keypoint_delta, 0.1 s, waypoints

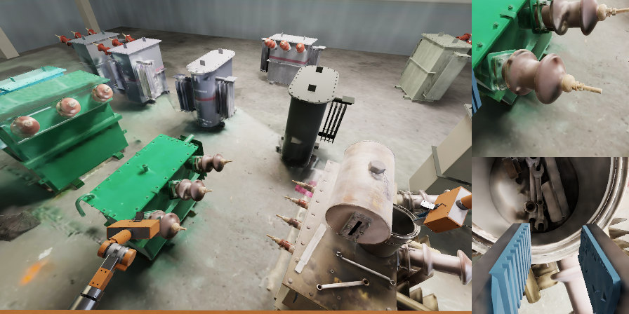R 716 718 415, -7 97 25, 73 -12 67, 27. L -385 806 464, 0 69 73, 100 0 1, 88. Base. Camera 969, 0 68 73, 100 0 0

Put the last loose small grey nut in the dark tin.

R497479444507499516515491518 L500500500499499501499499501 B500500500
